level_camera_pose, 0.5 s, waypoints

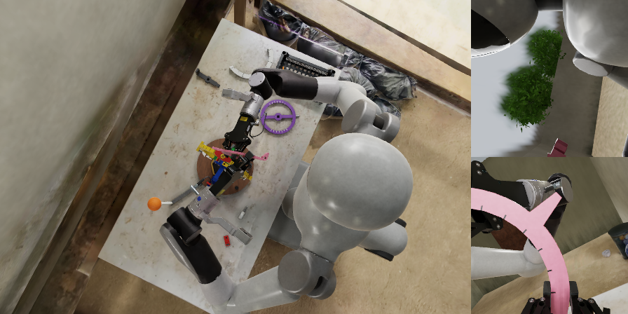R -16 995 144, -40 -16 -90, -82 51 27, 20. L 36 848 112, 70 -18 69, 26 97 -1, 20. Camera 1434, 0 99 13, 100 0 0
R496749286460484410418551527020 L509712278570482569526597499020

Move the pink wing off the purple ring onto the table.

R496749286460484410418551527035 L509712278570482569526597498000
